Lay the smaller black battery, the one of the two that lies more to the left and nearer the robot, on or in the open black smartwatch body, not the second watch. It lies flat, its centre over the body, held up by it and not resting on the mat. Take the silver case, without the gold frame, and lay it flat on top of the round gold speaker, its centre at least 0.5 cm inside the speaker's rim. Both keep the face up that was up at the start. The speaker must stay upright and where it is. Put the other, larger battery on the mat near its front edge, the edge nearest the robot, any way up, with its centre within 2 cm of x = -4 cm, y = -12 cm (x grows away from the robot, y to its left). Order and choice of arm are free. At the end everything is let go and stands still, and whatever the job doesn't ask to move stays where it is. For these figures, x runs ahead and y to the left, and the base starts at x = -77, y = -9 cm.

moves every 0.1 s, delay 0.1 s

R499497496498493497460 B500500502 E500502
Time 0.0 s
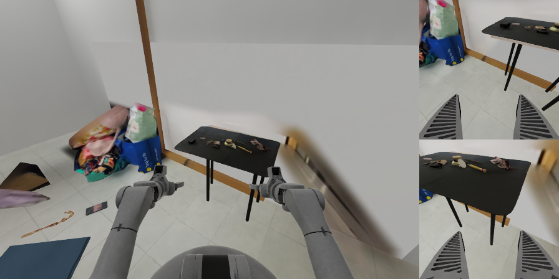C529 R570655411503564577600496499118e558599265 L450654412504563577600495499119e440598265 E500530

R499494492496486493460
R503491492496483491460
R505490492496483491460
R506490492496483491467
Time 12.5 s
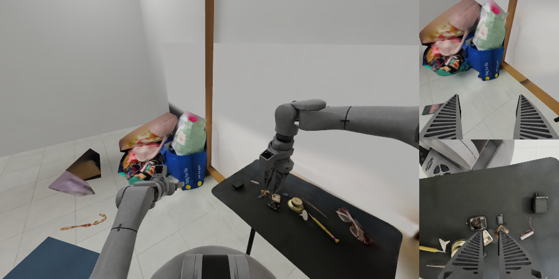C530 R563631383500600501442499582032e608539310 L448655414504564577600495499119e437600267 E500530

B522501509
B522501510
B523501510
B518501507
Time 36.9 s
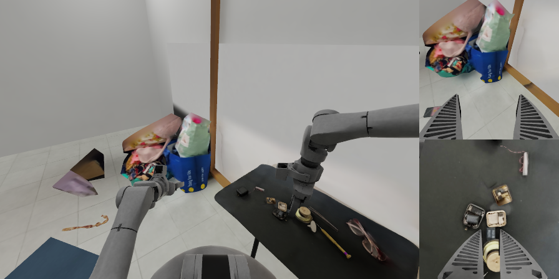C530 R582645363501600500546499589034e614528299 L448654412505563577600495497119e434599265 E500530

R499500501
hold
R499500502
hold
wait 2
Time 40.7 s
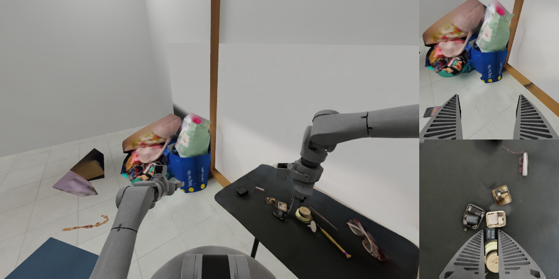C530 R582645363501600501546499589023e614528299 L448654412505563577600495497119e434599265 E500530

R500500500500500500493
R499500500500500500493
R500500500500500500493
R500500500500500500493
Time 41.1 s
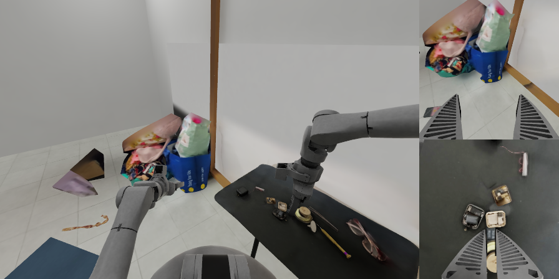C530 R582645363501600501546499589017e614528299 L448654412505563577600495497119e434599265 E500530

R499500500500500500495
R500500500500500500495
R500500500500500500507
hold
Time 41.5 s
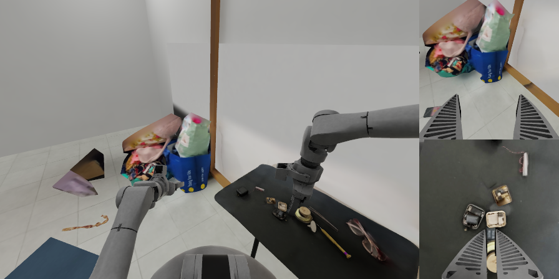C530 R582645363501600501546499589017e614528299 L448654412505563577600495497119e434599265 E500530

hold
hold
R500491501
R500482501500499500500
R499478499500494500500
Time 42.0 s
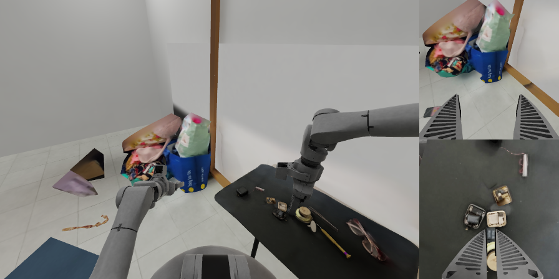C530 R581642363501600501545499589017e615526298 L448654412505563577600495497119e434599265 E500530

R499479496500490500500
R493482492501489501500
R489485489501488500500
R486491481500486500500
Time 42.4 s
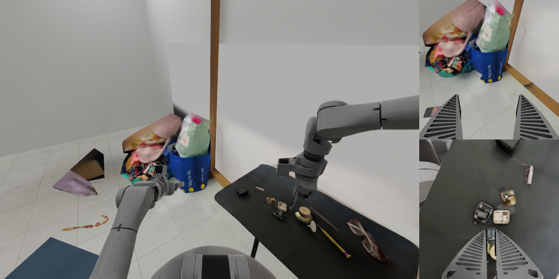C530 R579635359501600500531499595017e617522295 L448654412505563577600495497119e434599265 E500530

R483495476501484501500
R481497472501482501500
R479498471500481500500
R486498483500489500500
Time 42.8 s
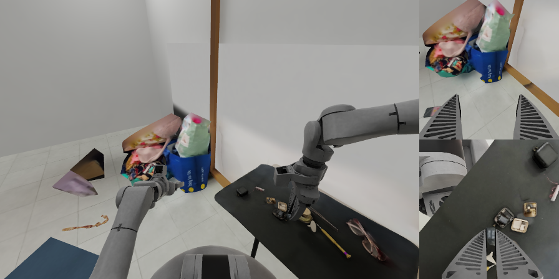C530 R571634348501600501507499600017e620519291 L448654412505563577600495497119e434599266 E500530

R487499484500489501500
R486500477500485500500
R488499483500490500500
R490503488501491501500e503503496
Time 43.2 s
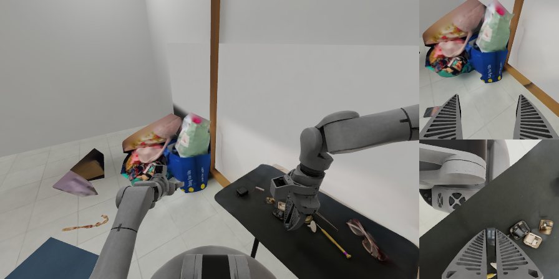C530 R566634340500600501492499600017e621518289 L448654412505563577600495497119e434599266 E500530

R491507487501489500500e503505496
R492507486499493500500
R496510490499494500500
R497513493499492500500
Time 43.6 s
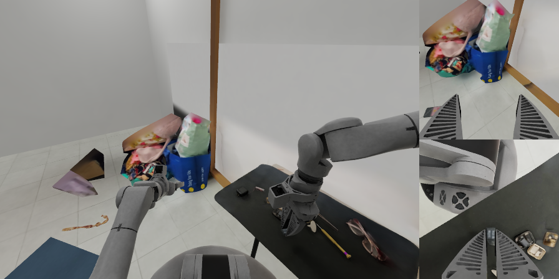C530 R563637337500600502481498598017e622519288 L448654412505563577600495497119e434599265 E500530

R497513494499493500500
R499511497500495500500
R500510499500497500500
R500509499500498500500
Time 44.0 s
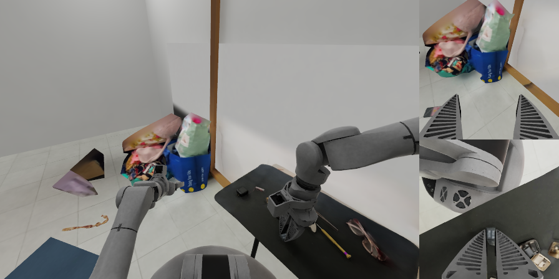C530 R562641335500600502474498597017e621519289 L448654412505563577600495497119e434599265 E500530

R500508500500498500500
R501507499499497500500
R501507499
R501507499
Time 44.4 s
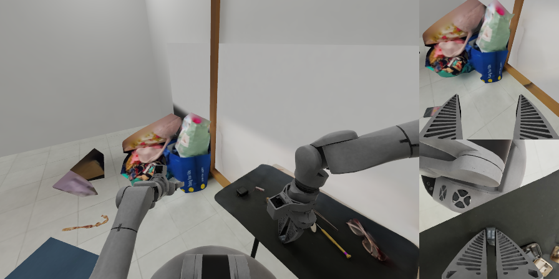C530 R562643335499600501472498596017e621520289 L448654412505563577600495497119e434599265 E500530

R500506499500498500500
R500503500
R500502499
hold
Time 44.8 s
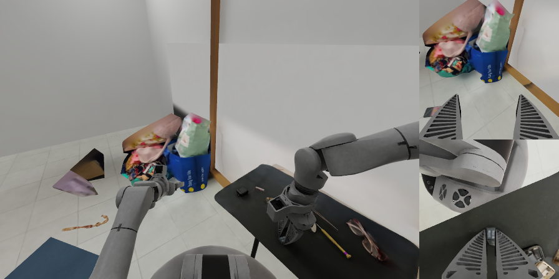C530 R562644335499600502470498595017e621521289 L448654412505563577600495497119e434599265 E500530

hold
R501501500500500500533
R500500500500500500533
R500492500500499500518
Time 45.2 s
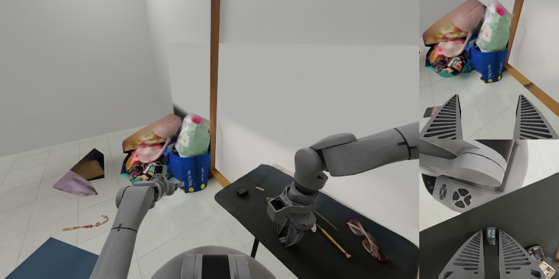C530 R562644335499600502470498595046e621520289 L448654412505563577600495497119e434599265 E500530

R500485501500498500500
R502483509500493500500
R505484515500488500500
R508489523501484500500
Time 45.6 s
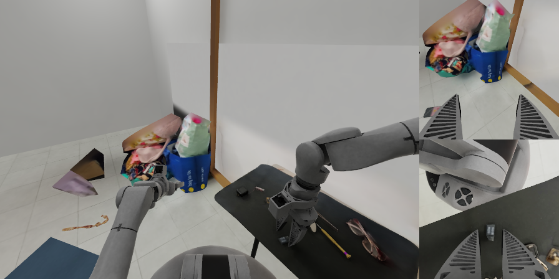C530 R563639337499600501461499592047e621517289 L448654412505563577600495497119e434599265 E500530

R509493529501482500500
R509496529500482500500
R510498529500481499500
R510499529500481499500
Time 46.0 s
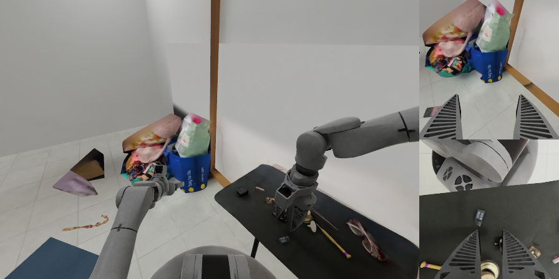C530 R567637348499600502438498578047e620515291 L448654412505563577600495497119e434599265 E500530

R509499528500481500500
R510500527499481500500
R508500526499483500500
R504501517500489500500
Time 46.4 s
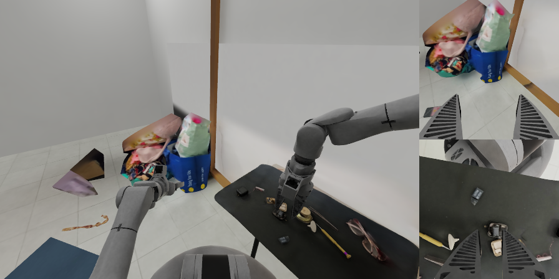C530 R571637359499600501419499559047e616515296 L448654412505563577600495497119e434599265 E500530

R503501513500491500500
R504500515500491500500
R503500514500491500500
R502501511500493500500
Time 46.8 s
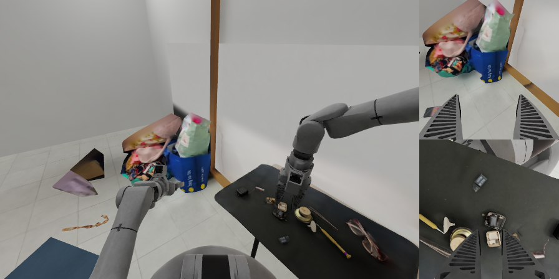C530 R572637364499600501412499548047e613516300 L448654412505563577600495497119e434599265 E500530

R501500509500494500500
R500500506500497500500
R500501505500497500500e499506501
R500502506501496501500e499507502
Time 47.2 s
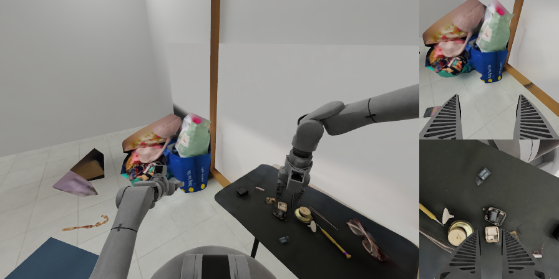C530 R573637367499600501409499542047e612517302 L448654412505563577600495497119e434599265 E500530

R502504503500497500500
R502503504500497500500
R501503505500496500500
R500502503
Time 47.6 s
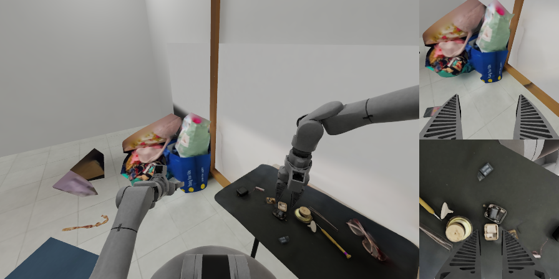C530 R574639368499600501407499538047e611518303 L448654412505563577600495497119e434599265 E500530

R499500502
R499499502
R499499502
R499499502
R498499502
R499500502
